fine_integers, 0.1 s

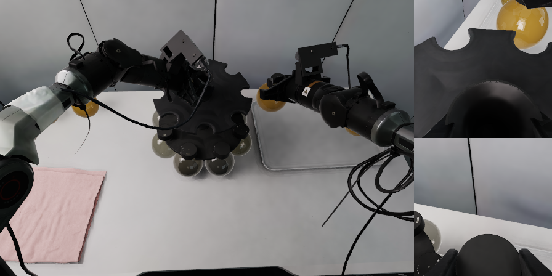R 464 -185 230, 82 22 -53, 25 -97 -2, 41. L 439 3 251, 36 -73 -58, -89 -45 1, 38. Camera 1 16 687, 55 -3 -84, -3 -100 2
46393,-18539,23017,-26183,-3260,-14380,4084,43863,320,25146,20749,-12647,10546,3803

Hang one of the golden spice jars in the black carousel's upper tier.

45046,-17278,23716,-26127,-3694,-14172,3554,43861,321,25146,20756,-12639,10551,3558
